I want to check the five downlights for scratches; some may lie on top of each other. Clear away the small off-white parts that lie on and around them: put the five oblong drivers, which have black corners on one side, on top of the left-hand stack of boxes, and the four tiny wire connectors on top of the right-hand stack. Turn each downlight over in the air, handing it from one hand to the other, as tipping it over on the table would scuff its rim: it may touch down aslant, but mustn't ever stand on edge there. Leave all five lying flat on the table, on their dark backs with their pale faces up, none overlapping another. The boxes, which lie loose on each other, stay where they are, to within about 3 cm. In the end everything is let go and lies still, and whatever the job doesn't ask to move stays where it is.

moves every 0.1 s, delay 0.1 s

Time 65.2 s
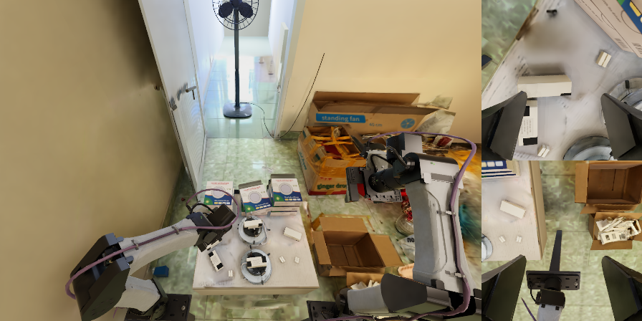C546 R597633337501589545600501497087 L473691332485585550580481557087

L496501499
L497501499
L497501498
L497501498
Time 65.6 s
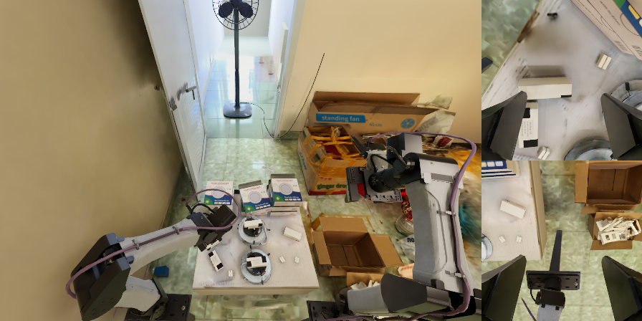C546 R597633337501589545600501497087 L473691332483584551580481558087

L497502498
L497501498
L497501498
L497501498
L497501498
L496501497
L496501496500501501500
L497500497
L498498498
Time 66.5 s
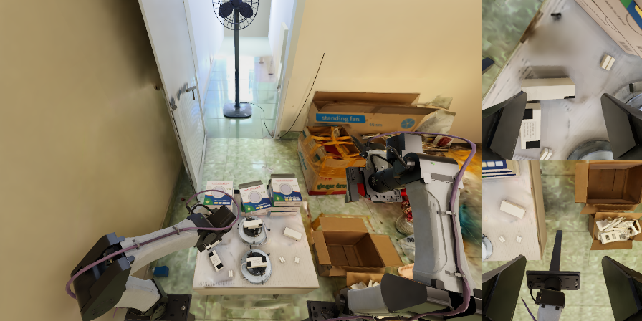C546 R597633337501589545600501497087 L472692332482585550580482558087

L500496500
L500496500
L500495500
L500495500
L500496500
L500496500
L500495500
L500495501
L501495501
L501495501
L501495501
L501495501
L501495501
L501495501
L501495501
L501495501
L501496501
L500498500
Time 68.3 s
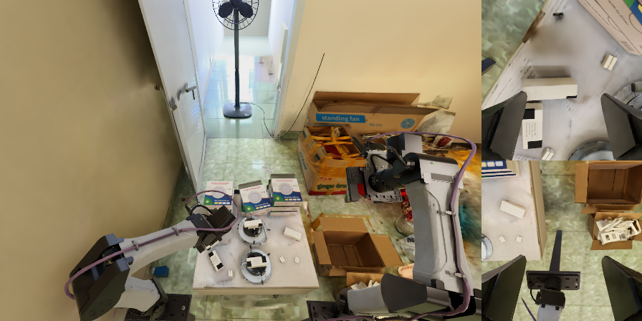C546 R597633337501589545600501497087 L472692331482584551580482558087

hold
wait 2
R495504499501496499500 L498508498497500503500
R490508497503493498500 L496515496495500505500
R478522493503484496492 L494523494493500508500
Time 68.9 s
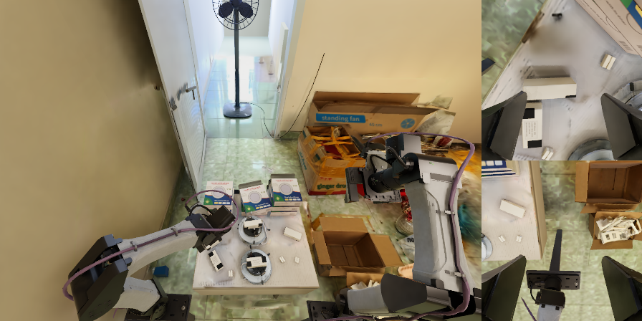C546 R597635337500590544600501497087 L472691331483584551580482557087

R469528491505477494492 L492530493491500510500
R461536489507470493487 L491532492490500511500
R458542492508467493492 L490531491490500511500
R457547494508465492487 L492525492492500509500
